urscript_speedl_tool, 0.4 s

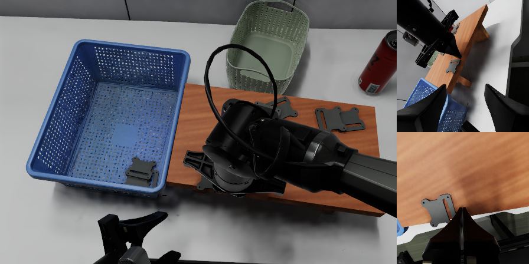R 54 559 214, 5 99 14, 95 0 -32, 0. L -47 541 124, 65 42 64, 28 64 -71, 58. Camera 691, 0 88 48, 100 0 0

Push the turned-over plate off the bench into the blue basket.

speedl(in_tool([-0.002, -0.082, 0.000, 0.07, 0.10, -0.08]), a=5) # right
rq_move(254) # right
speedl(in_tool([0.000, 0.026, -0.028, -0.01, -0.08, -1.91]), a=5) # left
rq_move(106) # left
